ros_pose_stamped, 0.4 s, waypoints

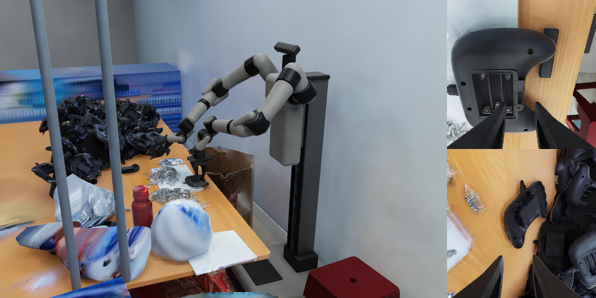R 588 -269 83, 72 -27 -64, 60 -24 77, 27. L 401 -34 44, -1 1 -100, -100 -1 1, 27. Camera 933 1689 832, -33 -88 -34, -94 35 0
right_pose: {position: {x: 0.5878, y: -0.2691, z: 0.0827}, orientation: {x: 0.748, y: 0.511, z: 0.241, w: 0.348}}
right_gripper: {position: 0.0268}
left_pose: {position: {x: 0.4012, y: -0.0338, z: 0.0443}, orientation: {x: -0.709, y: 0.705, z: 0.007, w: 0.001}}
left_gripper: {position: 0.0272}

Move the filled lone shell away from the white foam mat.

right_pose: {position: {x: 0.6096, y: -0.2698, z: 0.0593}, orientation: {x: 0.747, y: 0.497, z: 0.246, w: 0.368}}
right_gripper: {position: 0.0284}
left_pose: {position: {x: 0.4025, y: -0.0376, z: 0.0483}, orientation: {x: -0.706, y: 0.708, z: 0.001, w: 0.004}}
left_gripper: {position: 0.0284}
